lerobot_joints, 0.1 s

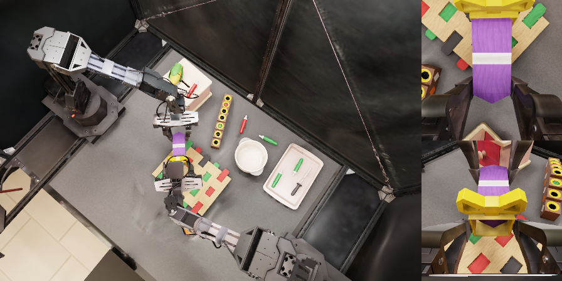R joints 13 26 15 -78 49 116, 42 54 101, 63 56 -53, 67 -75 0, 48. L joints 28 5 25 -20 57 -91, 112 112 98, -23 -21 -95, -66 76 -1, 42. Camera -63 -174 1107, 22 18 -96, 61 -79 -1
{"right_j1.pos": 13.4, "right_j2.pos": 25.9, "right_j3.pos": 15.0, "right_j4.pos": -78.4, "right_j5.pos": 49.4, "right_j6.pos": 116.4, "right_grip.pos": 77, "left_j1.pos": 28.0, "left_j2.pos": 4.8, "left_j3.pos": 24.9, "left_j4.pos": -19.7, "left_j5.pos": 57.5, "left_j6.pos": -91.3, "left_grip.pos": 67}

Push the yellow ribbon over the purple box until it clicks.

{"right_j1.pos": 11.3, "right_j2.pos": 26.9, "right_j3.pos": 13.1, "right_j4.pos": -79.7, "right_j5.pos": 48.5, "right_j6.pos": 115.9, "right_grip.pos": 10, "left_j1.pos": 26.6, "left_j2.pos": 4.8, "left_j3.pos": 24.3, "left_j4.pos": -21.4, "left_j5.pos": 57.0, "left_j6.pos": -91.8, "left_grip.pos": 0}
